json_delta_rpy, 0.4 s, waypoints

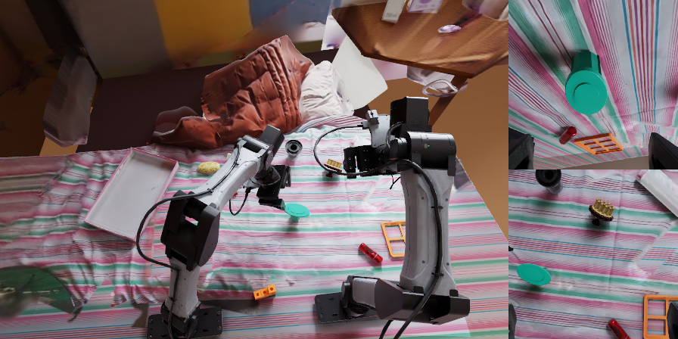R 270 -262 319, 48 3 -88, 1 -100 -2, 98. L 299 -80 126, -15 -44 -89, 92 -39 4, 74. Camera -95 31 943, 52 -4 -85, -11 -99 -2

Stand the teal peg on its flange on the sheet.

{"left": {"position": {"x": -7.4, "y": -13.1, "z": -17.1}, "rotation": {"roll": -1.0, "pitch": 2.8, "yaw": 2.0}, "grip": 0.74}}
